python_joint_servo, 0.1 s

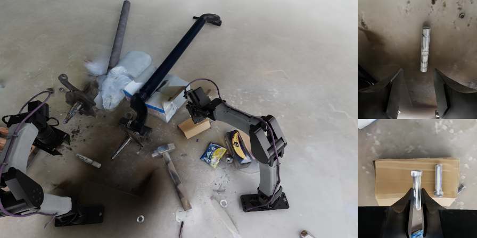R joints 34 116 89 -29 4 6, 409 -134 87, 50 25 -83, 45 -89 0, 11. L joints 12 86 75 -70 -12 -49, 259 466 156, 10 23 -97, 89 -46 -2, 46. Camera -125 -30 945, 53 -2 -85, -7 -100 -1
right.servo_j([0.587, 2.017, 1.552, -0.511, 0.069, 0.105])
right.gripper.move(0.011)
left.servo_j([0.216, 1.496, 1.309, -1.228, -0.205, -0.860])
left.gripper.move(0.046)

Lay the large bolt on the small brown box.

right.servo_j([0.587, 2.073, 1.540, -0.451, 0.057, 0.080])
right.gripper.move(0.000)
